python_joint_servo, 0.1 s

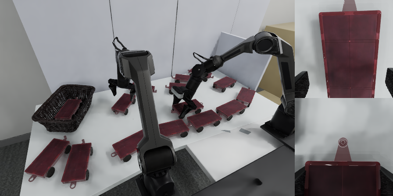R joints 40 121 -73 31 34 -73, 291 29 32, 0 42 -91, 100 -3 -1, 74. L joints -7 128 -102 4 64 38, 465 266 80, 9 6 -99, -70 -71 -10, 94. Camera -229 435 569, 74 -33 -58, -41 -91 0
right.servo_j([0.698, 2.110, -1.276, 0.546, 0.594, -1.280])
right.gripper.move(0.074)
left.servo_j([-0.126, 2.226, -1.788, 0.078, 1.115, 0.666])
left.gripper.move(0.094)

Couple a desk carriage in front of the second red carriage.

right.gripper.move(0.062)
left.servo_j([-0.130, 2.262, -1.744, 0.088, 1.042, 0.658])
